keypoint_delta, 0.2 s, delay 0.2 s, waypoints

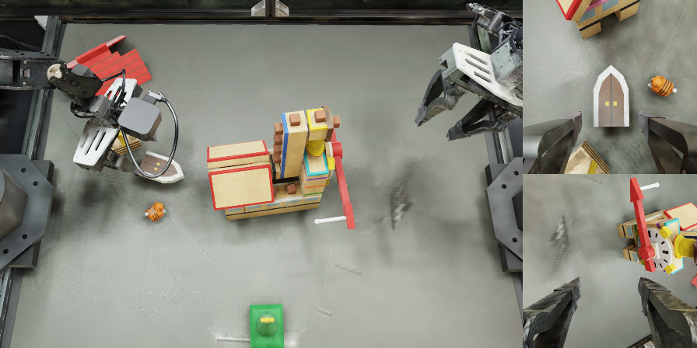R 241 617 328, -48 87 -10, -88 -46 13, 53. L -195 766 355, 41 90 -14, -34 1 -94, 54. Camera 839, 0 92 38, 100 0 0

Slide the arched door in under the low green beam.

R500501500505502500497498501 L506517498503500505499499497
